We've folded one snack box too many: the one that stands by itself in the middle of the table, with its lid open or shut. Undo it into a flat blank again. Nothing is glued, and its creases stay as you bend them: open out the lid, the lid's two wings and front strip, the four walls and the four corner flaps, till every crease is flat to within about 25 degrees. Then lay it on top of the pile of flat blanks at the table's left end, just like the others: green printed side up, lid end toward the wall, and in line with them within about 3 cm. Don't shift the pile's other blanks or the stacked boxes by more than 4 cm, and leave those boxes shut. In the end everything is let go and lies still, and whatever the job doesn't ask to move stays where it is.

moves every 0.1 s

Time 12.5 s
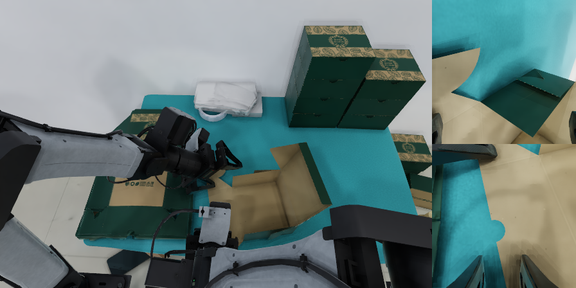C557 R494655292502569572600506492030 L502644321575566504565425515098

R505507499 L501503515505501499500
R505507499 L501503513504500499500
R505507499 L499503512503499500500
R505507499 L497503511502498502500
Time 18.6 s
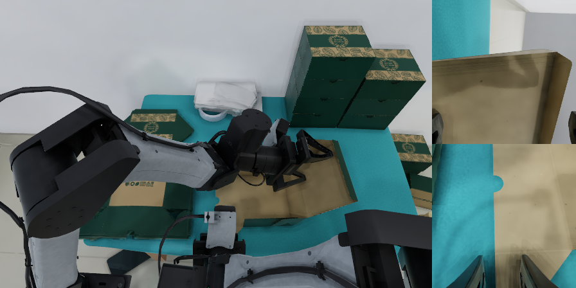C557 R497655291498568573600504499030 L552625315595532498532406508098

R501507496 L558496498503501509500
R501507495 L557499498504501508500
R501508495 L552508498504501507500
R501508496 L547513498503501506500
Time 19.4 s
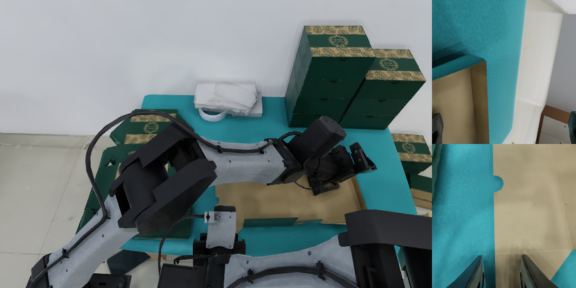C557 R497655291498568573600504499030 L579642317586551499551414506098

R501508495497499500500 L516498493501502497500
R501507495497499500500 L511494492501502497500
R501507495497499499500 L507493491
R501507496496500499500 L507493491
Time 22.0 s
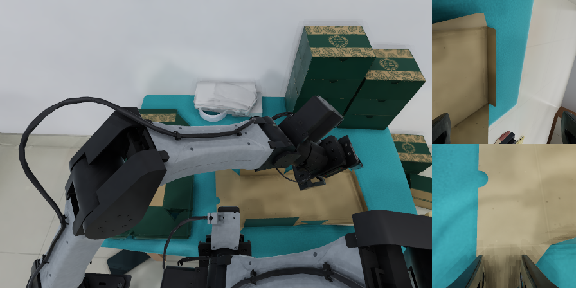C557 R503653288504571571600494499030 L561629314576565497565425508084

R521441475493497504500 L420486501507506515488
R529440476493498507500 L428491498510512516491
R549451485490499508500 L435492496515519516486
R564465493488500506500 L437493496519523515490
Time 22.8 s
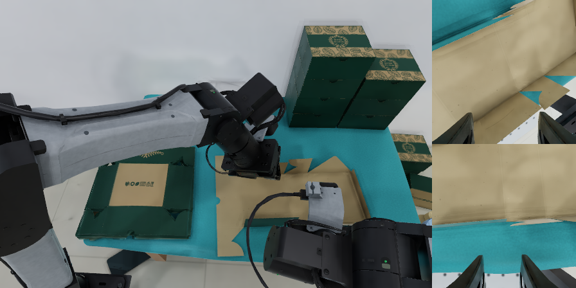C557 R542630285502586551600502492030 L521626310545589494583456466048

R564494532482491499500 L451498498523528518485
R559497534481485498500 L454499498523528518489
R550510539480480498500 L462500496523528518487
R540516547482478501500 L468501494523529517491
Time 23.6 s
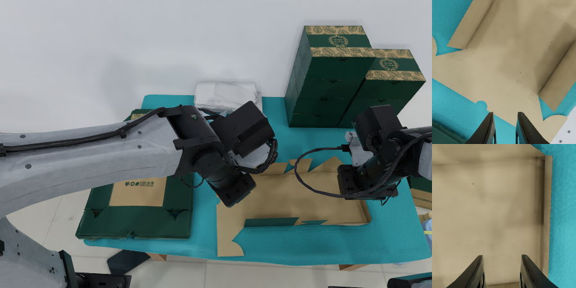C557 R573646309502599516600499496030 L505629305525596516554500416017

R498523510502492503500 L479516484523530511491
R499521500500495502500 L480519484523530512494
R500509500501497501500 L481521487523530512495
R500500502502497501500 L482522489523530512500
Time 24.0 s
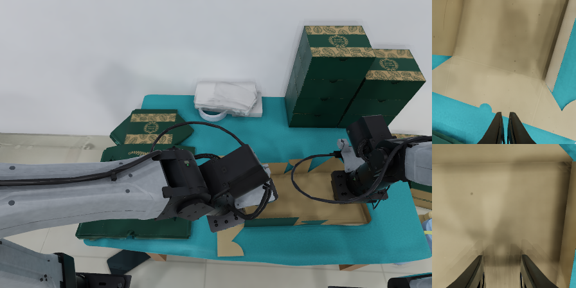C557 R573654309500599515600500500030 L503635300526593527529520406007

R500496504502498501500 L483526494519524511494
R500495504503498501500 L484528496516518510500
R500495504503498501500 L486532498510511508500
R500495504503498501500 L486537498506506507500
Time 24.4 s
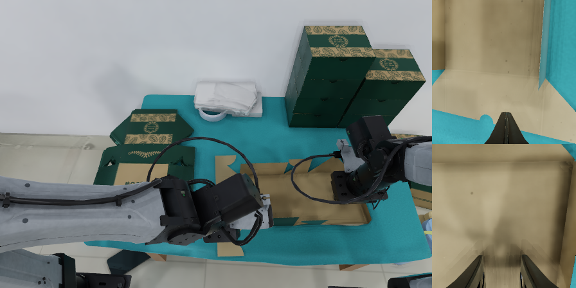C557 R573654309500599515600500501030 L502644298530588537508536407000

R500495504503498501500 L485537499503503508500
R500495504 L483533497502502508500
R500496503 L486524497502501506500
R500497502 L486520497502501505500
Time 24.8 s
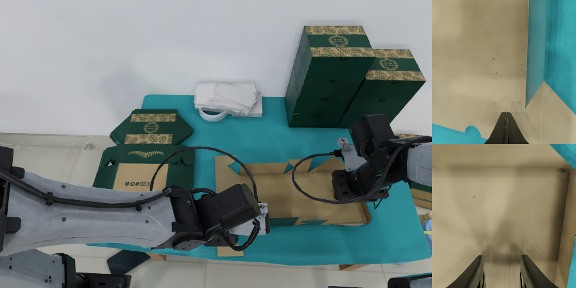C557 R573653310499599516600500502030 L502651299529588538506538408000

L486515497501501505500
L486512498501501506500
L487509498501501505500
L487509498501501505500
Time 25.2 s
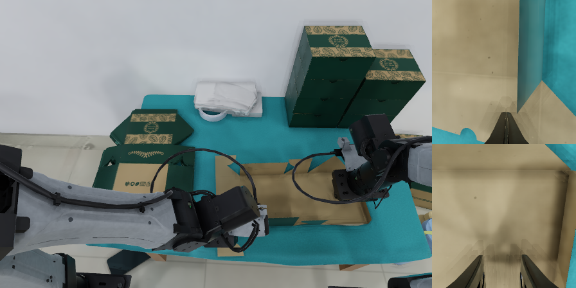C557 R573653310499599517600500503030 L502653298528588538506538408000

L488508498501500505500
L487508498501500505500
L489507498501500504500
L492505498501500503500
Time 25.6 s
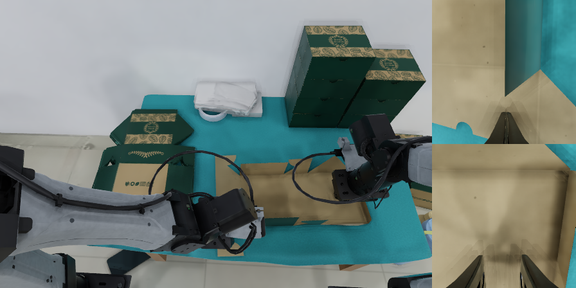C557 R573653310499599517600500502030 L499655298526589538505539408000

L496502499
hold
hold
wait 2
L500506499
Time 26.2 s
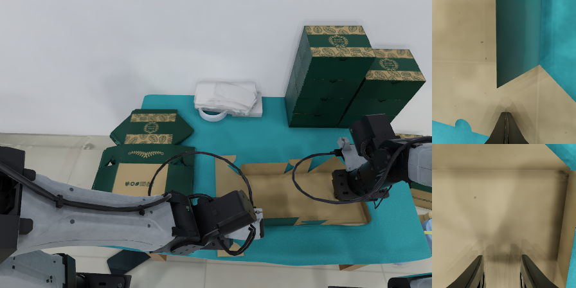C557 R573653310499599517600500502030 L499655298525589539504539408000

L500511499
R506501499500501500520 L500511500
R511502499500501500520 L498511499
R509502499500500500540 L497511497497501502500
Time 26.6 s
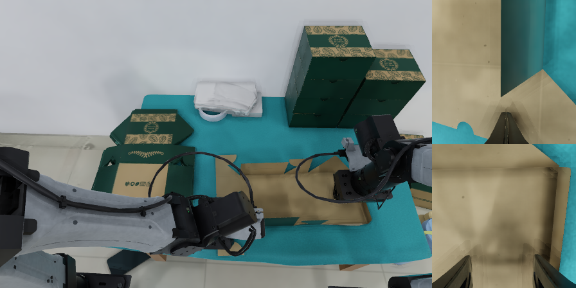C557 R575653310500599517600500500049 L499655299526587541505541409000

R504501499499499500540 L496511497497501502500
R500500499499498500534 L496511497497501502500
R501500500500499500515 L496511497497500502500
R501500500500499499505 L496511497497500502500
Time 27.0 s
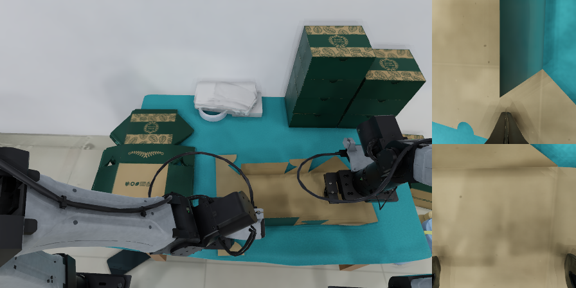C557 R576653310499598517600501501098 L499655299526587541505541409000

L496511497497500502500
L496511497497500502500
L496511497497500502500
R500505500 L496511497497500502500
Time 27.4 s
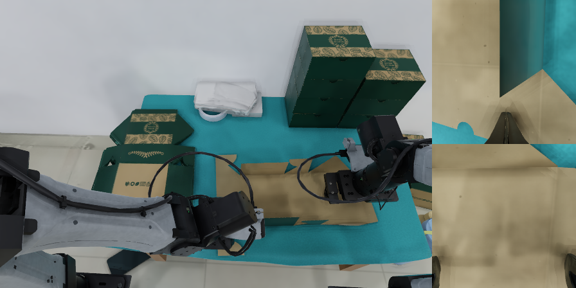C557 R576653310499598517600501501098 L499655299526587541505541409000

R500509500 L496511497497500502500
R500509499 L496511497497500502500
R500507497 L496511497497500502500
R498494497496500500494 L496511497497500502500
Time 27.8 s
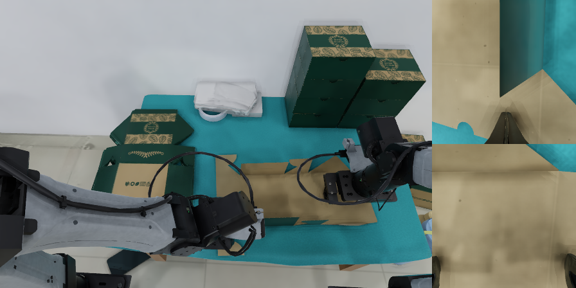C557 R576654310498598519600501501097 L500655299526587541505541409000

R495482497495500500494 L496511497497500502500
R476481501494500500479 L496511497497500502500
R458483510497501500482 L496511497497500502500
R454493502494502500484 L496511497497500502500
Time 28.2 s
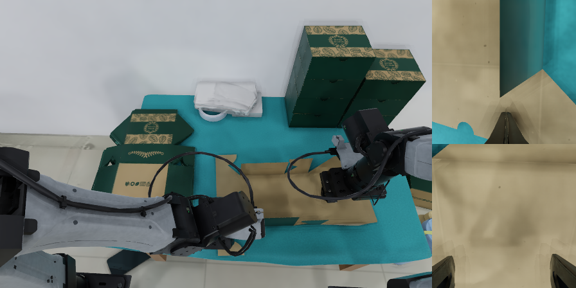C557 R567650308498599511600502506073 L500655299526587541505541409000

R463503490490505499492 L496511497497500502500
R480503477491506499500 L496511497497500502500
R490499471493506499500 L496511497497500502500
R496493463498505500500 L496511497497500502500
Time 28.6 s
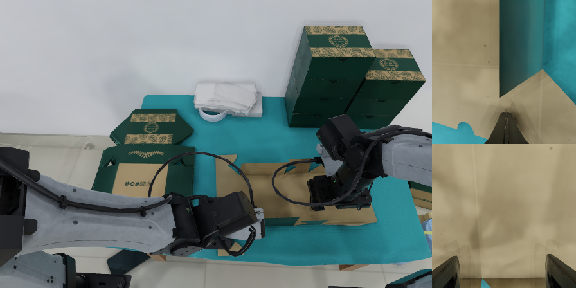C557 R561650301499600501600501504068 L500655299526587541505541409000

R497490457501504500500 L496511497497500502500
R497497459502503501500 L496511497497500502500
R498507463502504500500 L496511497497500502500
R500516472499504499500 L496511497497500502500
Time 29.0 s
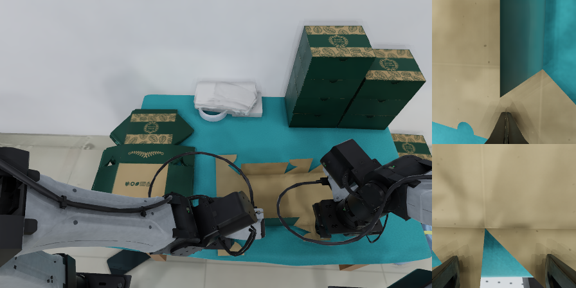C557 R560649289498600504600502504068 L500655299526587541505541409000

R501519482499504499500 L496511497497500502500
R500516492499503499500 L496511497497500502500
R500513495 L496511497497500502500
R500508497 L496511497497500502500
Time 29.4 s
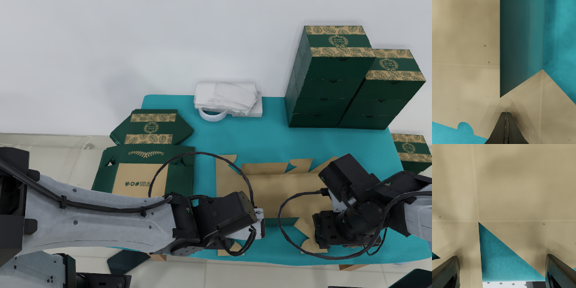C557 R561654285498600504600502502068 L500655299526587541505541409000

R500506497 L496511497497500502500
R500493507502501499500 L496511497497500502500
R499482517506501499500 L496511497497500502500
R498483544514501499500 L496511497497500502500
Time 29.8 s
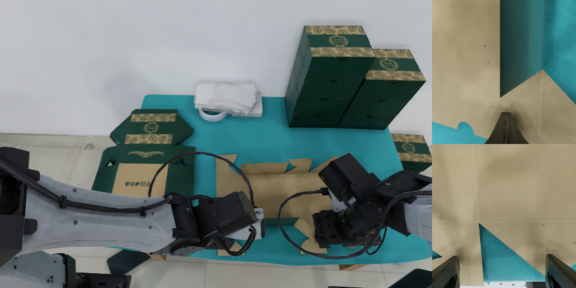C557 R560653287498600507600502502068 L500655299526587541505541409000

R496486570522501500500 L496511497497500502500
R500495580524501498500 L496511497497500502500
R503500579523500496500 L496511497497500502500
R504494569517499495500 L496511497497500502500
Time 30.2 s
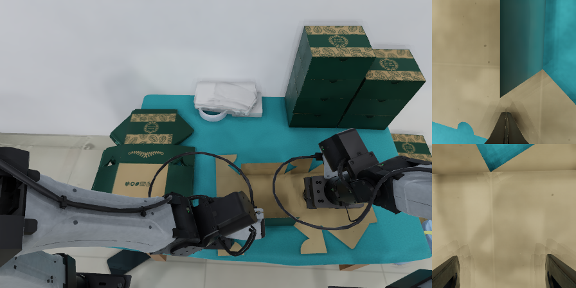C557 R559652312496594534600504501068 L500655299526587541505541409000

R505487561512499495500 L496511497497500502500
R503489556507499496500 L496511497497500502500
R501495554505499497500 L496511497497500502500
R501508541 L496511497497500502500
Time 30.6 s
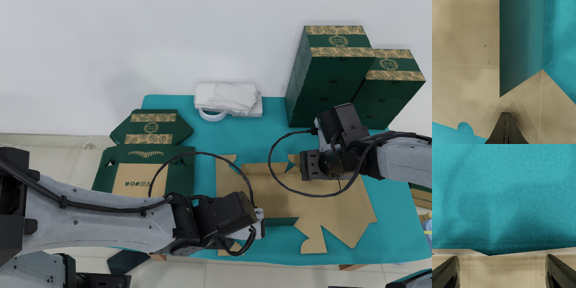C557 R559650327498591541600502501068 L500655299526587541505541409000

R500515531 L496511497497500502500
R500515519 L496511497497500502500
R500513512 L496511497497500502500
R500506509 L496511497497500502500
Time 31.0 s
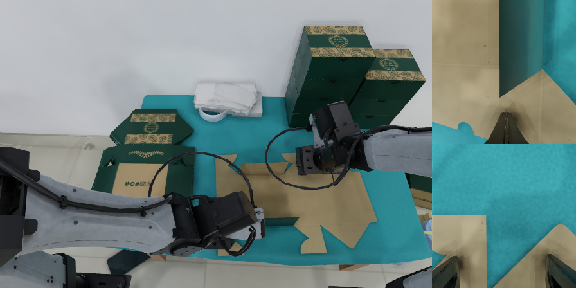C557 R559655333498591542600501503068 L500655299526587541505541409000

R501505507 L496511497497500502500
R501505505 L496511497497500502500
R501505505 L496511497497500502500
R501505505 L496511497497500502500
R501505505 L496511497497500502500
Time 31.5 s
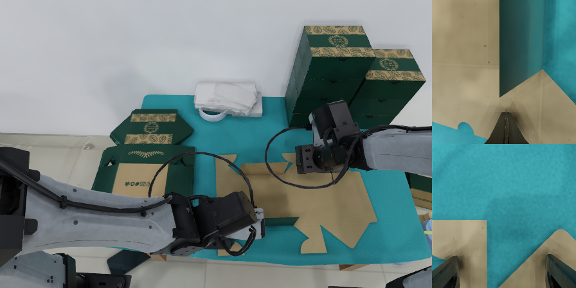C557 R559655334498590543600501503068 L500655299526587541505541409000

R501505503 L496511497497500502500
R501505502 L496511497497500502500
R501505502 L496511497497500502500
R501505502 L496511497497500502500
R501505502 L496511497497500502500
R501505502 L496511497497500502500
R501505502 L496511497497500502500
R501505502 L496511497497500502500
R501495497 L496511497497500502500
R501484493498501500500 L496511497497500502500
R500479474496501500482 L496511497497500502500
R498475462498501501482 L496511497497500502500
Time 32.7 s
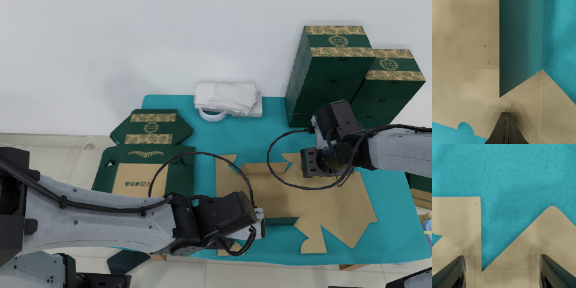C557 R561653330500593537600499503058 L500655299526587541505541409000

R487479456496499508467 L496511497497500502500
R478489449491496514476 L496511497497500502500
R460497462485495521473 L496511497497500502500
R443499474482494527484 L496511497497500502500
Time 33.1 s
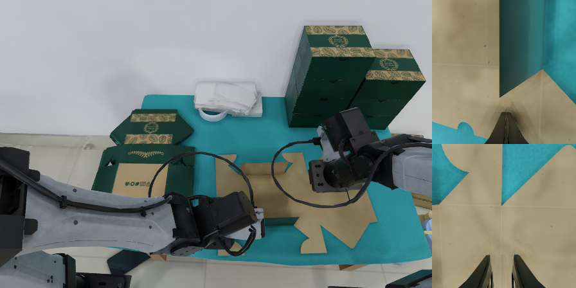C557 R557647316491595531600508505018 L500655299526587541505541409000

R433498488481495528482 L496511497497500502500
R428495497482496528489 L496511497497500502500
R437494512485498522500 L496511497497500502500
R447495524487499517500 L496511497497500502500
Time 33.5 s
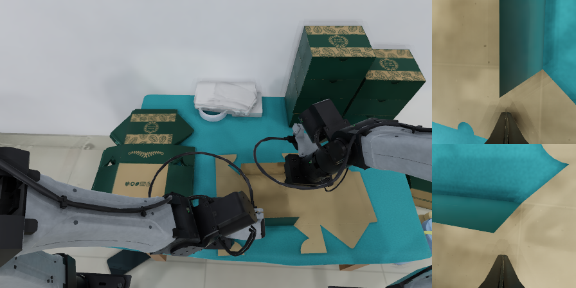C557 R538648318466593513594534506000 L500655299527587541505541409000

R465498535491500511500 L496511497497500502500
R478500538495500508500 L496511497497500502500
R487506535497500505500 L496511497497500502500
R493512532498499504500 L496511497497500502500
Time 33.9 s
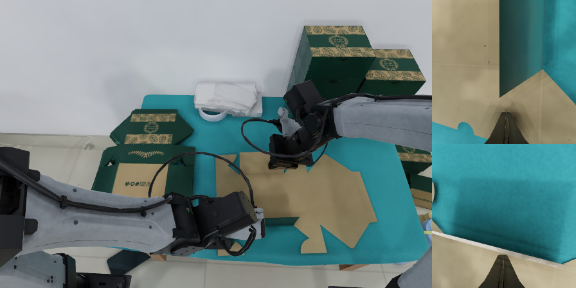C557 R531650329460591509592540504000 L500655299527587541505541409000

R495516521498499502500 L496511497497500502500
R495516513 L496511497497500502500
R495511508 L496511497497500502500
R495508507500499503500 L496511497497500502500
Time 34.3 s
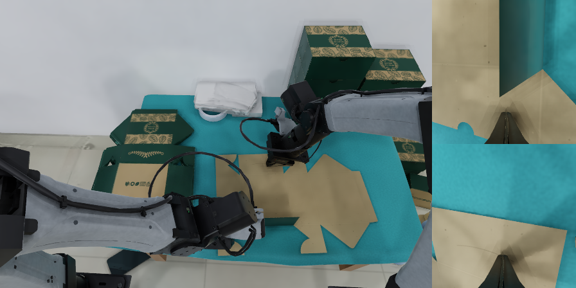C557 R531655334459591508591541503000 L500655299527587541505541409000

R496507505 L496511497497500502500
R497507503 L496510497497500502500
R498507502 L496511497497500502500
R498508501 L496511497497500502500
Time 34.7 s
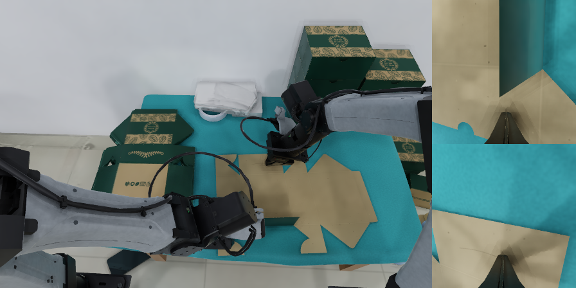C557 R530655335458590508591542504000 L500655299527587541505541409000

R498507502 L496511497497500502500
R499507500 L496511496497500502500
R500507500 L496511496497500502500
R500508499 L496511497497500502500
R500508499 L496511497497500502500
R500508499 L496500496497500502500
R500508499 L496489496497500502500
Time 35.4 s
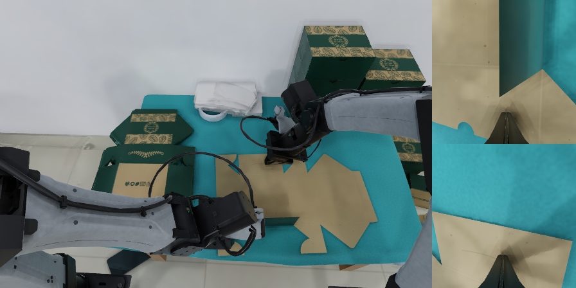C557 R530655335457590508590543504000 L500655299526587541505541409000

R500507499 L499466491497499505518
R500508499 L505443487498497507518
R500508499 L534433487498496501533
R500508499 L558432491499494494522
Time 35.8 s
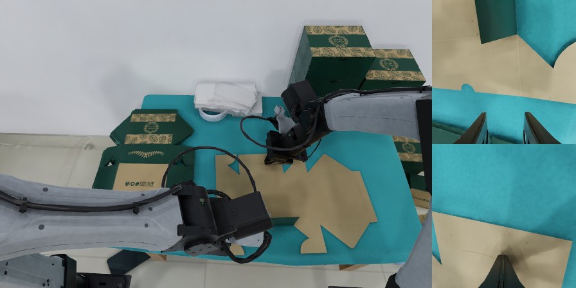C557 R530655335457590508590543504000 L497642293509593536496536407034

R500507499 L572457494496494493516
R500508499 L575483496494494495506
R500508499 L569501499493495495500
R500507499 L562506499492496494500
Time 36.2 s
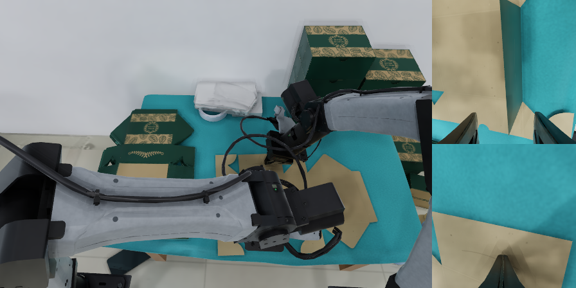C557 R530655335457590508590543504000 L519637292508594533499533406044

R500507499 L541515500494497494500
R500508499 L525524500495497495500
R500508499 L513532499496498496493
R500508499 L506538498496498497493
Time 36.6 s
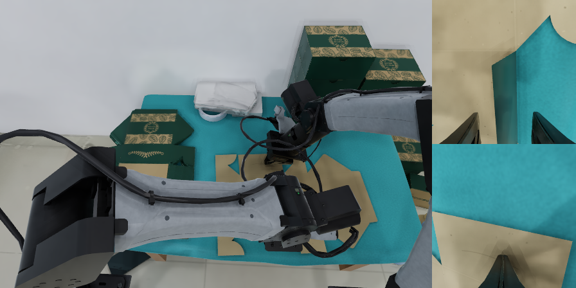C557 R530655335457590508590543504000 L527645292512594531500531405040

R500508499 L500536499496498499485
R500507499 L500529501497498500488
R500508499 L502515501497498499494
R500507499 L503507500497498499500
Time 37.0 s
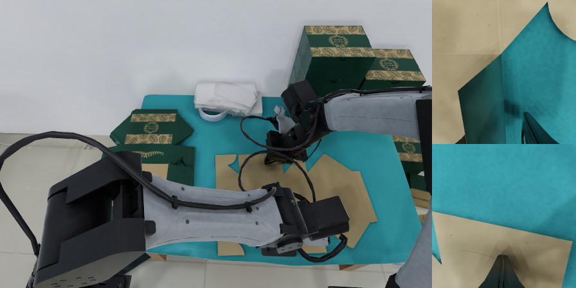C557 R530655335457590508590543504000 L526653292511595530500530405027

R500507499 L503503500497498498500
R500507499 L504503500498498498500
R500507499 L504503500498498498500
R500508499 L504503500498498498500
R500507499 L503502500498498498500
R500507499 L502501501
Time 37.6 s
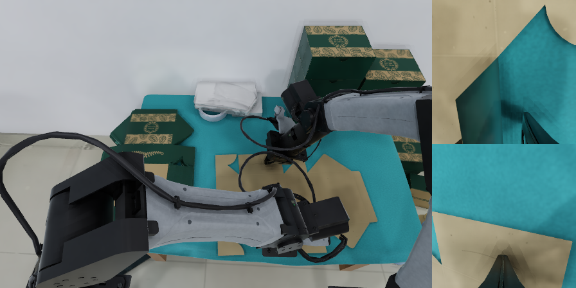C557 R530655335457590508590543504000 L527653291511595529501529404027

R500507499 L502500501
R500508499
R500508499 L500500502
R500507499 L500499502
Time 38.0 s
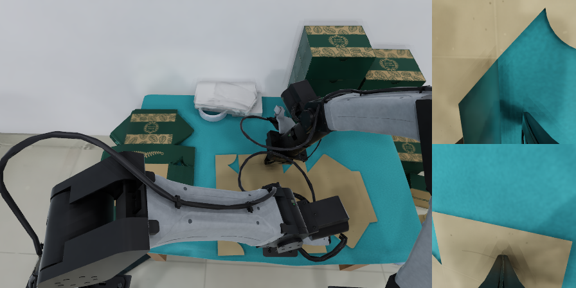C557 R530655335457590508590543504000 L527654291512595528502528404027

R500507499
R500507499
R500507499
R500507499 L501499500500500500474
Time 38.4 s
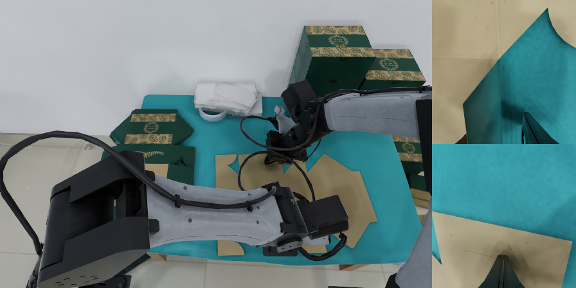C557 R530655335457590508590543504000 L527654291512595528502528404017

R500507499 L501499500500500500474
R500507499 L501499500500501500493
R500507499
R500507499
R500507499
R500507499 L501496499500501500499
R500507499 L501492499501501500499
R500507499 L497490498509503500499
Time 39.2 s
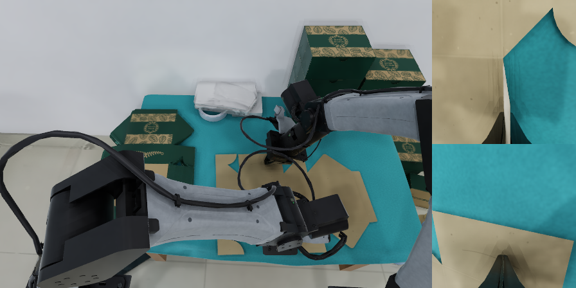C557 R530655335457590508590543504000 L527653292511595529503529404002

R500507499 L494488498517505499499
R500507499 L490487499524506500499
R500508499 L489485500528506500499
R501508499 L492483501530505500499
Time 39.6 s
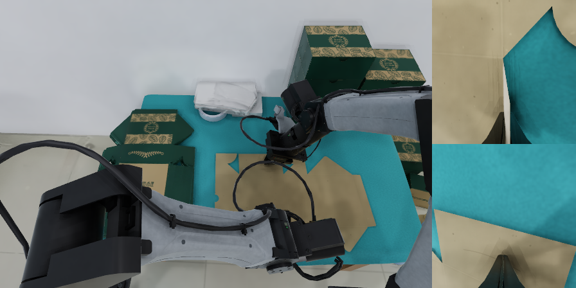C557 R530655335456589508590544504000 L525654291514587547499547412002

R501507499 L495480501531503500499
R501507498 L496479502532502499499
R501508498 L498479502533501498499
R502508498 L498481502534501499499
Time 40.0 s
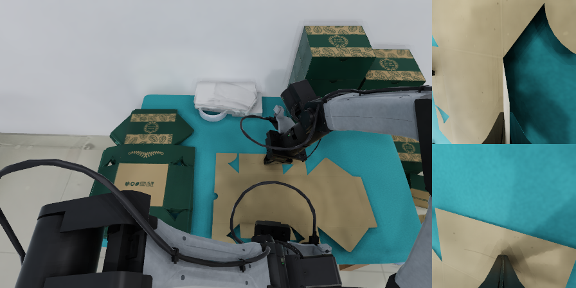C557 R530655335456589508590544504000 L524652291516571569498570428002

R501507498 L499483503534501499499
R501507498 L499485503534500499499
R501507498 L499484503534500499499
R501507497 L498483503533500500499
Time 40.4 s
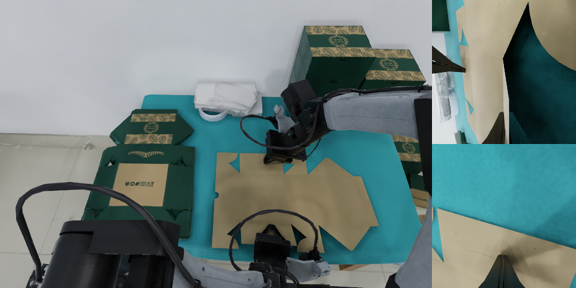C557 R530655336456589508590544504000 L525652291519551584500586448003

R501507497 L497483503531499501499
R501507496 L496484503523499501499
R501507496 L495485502515498502499
R501507496 L495487502510498503514
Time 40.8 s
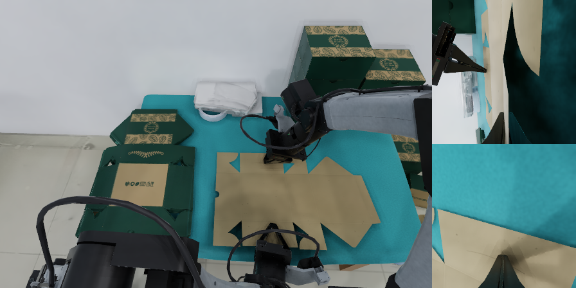C557 R530655336456589508590544504000 L525651292521533592501594466002

R501507496 L496489501508498502507
R501507496 L496489501507498501500
R501507496 L497490501506499501500
R501507496 L498492500505499500500
